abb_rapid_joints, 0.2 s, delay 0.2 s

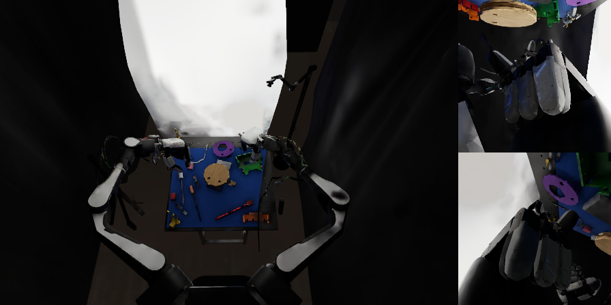R joints -9 -68 83 40 -19 -102, 531 -116 118, -31 58 -76, -88 -47 0, 48, tips 46 111 68, 49 38 74, 27 75 4, 40 74 -11, 54 71 -26. L joints 16 -64 103 94 -62 -61, 438 166 155, -74 -61 -28, 64 -77 0, 20, tips 31 -98 70, 28 -54 73, 13 -73 13, 26 -76 -3, 41 -77 -15. Camera -139 -24 1206, 53 0 -85, 0 -100 0
T_ROB_R: MoveAbsJ [-8.9,-68.3,83.4,40.3,-18.7,-102.0], vmax, fine, tool0;
T_ROB_R: g_MoveTo 47.8;
T_ROB_R: Set_thumb [45.8,110.8,67.8];
T_ROB_R: Set_index [49.0,37.9,74.1];
T_ROB_R: Set_middle [27.2,74.8,3.5];
T_ROB_R: Set_ring [40.2,74.4,-10.9];
T_ROB_R: Set_little [53.9,71.0,-25.8];
T_ROB_L: MoveAbsJ [16.0,-64.3,103.3,94.0,-62.4,-61.2], vmax, fine, tool0;
T_ROB_L: g_MoveTo 19.8;
T_ROB_L: Set_thumb [30.6,-97.5,70.2];
T_ROB_L: Set_index [27.9,-53.9,72.6];
T_ROB_L: Set_middle [13.2,-72.9,13.4];
T_ROB_L: Set_ring [26.3,-76.2,-2.5];
T_ROB_L: Set_little [41.4,-76.9,-14.5];

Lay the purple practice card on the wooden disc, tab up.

T_ROB_R: MoveAbsJ [-3.1,-87.2,105.4,27.0,-31.0,-103.3], vmax, fine, tool0;
T_ROB_R: g_MoveTo 53.7;
T_ROB_R: Set_thumb [45.9,110.6,67.8];
T_ROB_R: Set_index [49.0,38.1,74.0];
T_ROB_L: g_MoveTo 23.2;
T_ROB_L: Set_index [27.9,-54.4,72.5];
